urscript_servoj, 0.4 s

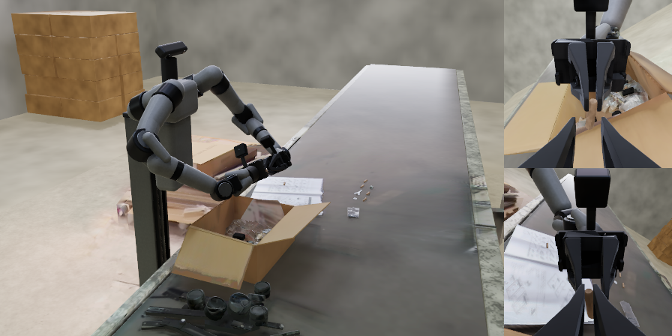R joints -26 65 -53 -106 21 -48 -32, 372 -55 226, 10 99 -5, 86 -6 50, 7. L joints -24 43 -50 -93 22 -48 -46, 386 -32 213, -9 -100 3, -86 6 -50, 21. Camera 903 -1660 839, -32 89 -34, 94 34 0
servoj([-0.4501, 1.1316, -0.9220, -1.8452, 0.3684, -0.8431, -0.5643]) # right
rq_move(235) # right
servoj([-0.4236, 0.7469, -0.8675, -1.6146, 0.3841, -0.8380, -0.8111]) # left
rq_move(195) # left

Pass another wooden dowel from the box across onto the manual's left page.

rq_move(255) # right
servoj([-0.4211, 0.7346, -0.8719, -1.6139, 0.3679, -0.8279, -0.7944]) # left
